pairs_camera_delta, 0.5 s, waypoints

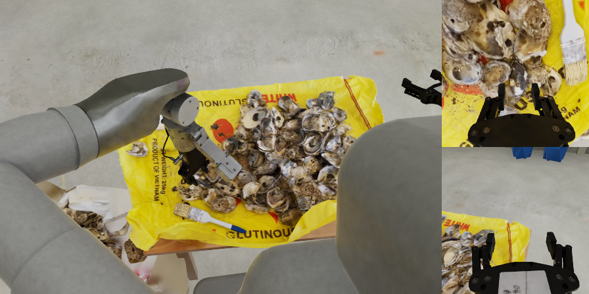R 455 -151 731, -31 -63 71, 94 -29 15, 70. L -55 69 811, 14 59 79, -59 70 -41, 36. Camera 782, 0 -52 -86

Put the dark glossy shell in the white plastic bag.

L: position x=+2 y=+13 z=+16 rotation rx=-0.1 ry=+0.0 rz=-0.1 grip=+2
